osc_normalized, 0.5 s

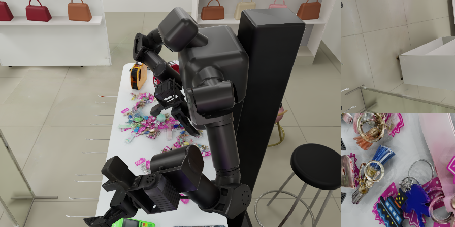R -23 -31 25, -59 22 -78, -34 -94 -1, 49. L 377 443 239, 76 -31 -58, -38 -93 0, 103. Camera 221 929 989, -9 -75 -66, -99 12 1

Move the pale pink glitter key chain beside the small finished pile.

[0.136, -0.042, 0.162, -0.007, -0.011, 0.002, 0.03, 0.000, 0.000, 0.000, 0.000, 0.000, 0.000, -1.00]
